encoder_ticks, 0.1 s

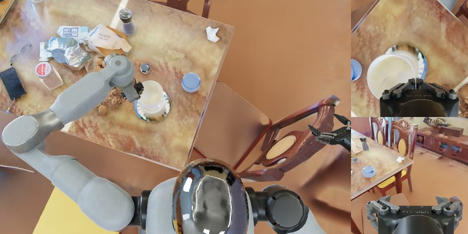R joints -142 49 112 121 54 -31 -50, 299 -473 300, 76 29 -58, 37 -93 1, 102. L joints -15 -33 61 -102 7 -17 78, 460 207 143, 5 -11 -99, -42 90 -12, 4. Camera -12 57 1337, 31 0 -95, -3 -100 0
427,2601,3319,3419,2659,1695,1483,102,1875,1671,2741,885,2133,1859,2931,4

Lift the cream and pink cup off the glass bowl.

427,2601,3319,3419,2659,1695,1483,102,1874,1655,2740,843,2129,1916,2938,0
